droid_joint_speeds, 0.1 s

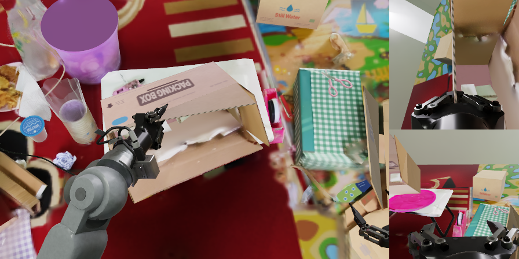R joints -102 76 77 110 23 -7 -51, 322 -439 371, 92 23 -31, 24 -97 -1, 96. L joints 49 -71 -6 -117 54 24 48, 561 15 466, 81 -43 -41, -53 -19 -83, 4. Camera 101 -5 1246, 45 -5 -89, -10 -99 0

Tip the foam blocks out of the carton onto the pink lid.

[0.00, 0.00, 0.00, 0.00, 0.00, 0.00, 0.00, 0.00, -0.15, -0.17, 0.26, 0.70, 0.38, -0.38, -0.97, 1.00]
